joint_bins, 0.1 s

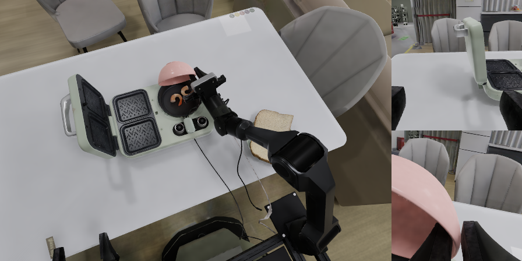R joints 20 125 -75 15 -45 -19, 585 -142 157, 99 13 -5, 14 -98 16, 6. L joints -1 0 3 6 4 -5, 184 286 197, 100 -4 -6, -4 -100 -5, 83. Camera 156 19 784, 34 -14 -93, -34 -94 2

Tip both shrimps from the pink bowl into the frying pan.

128 128 128 127 129 128 0 128 128 128 128 128 128 255
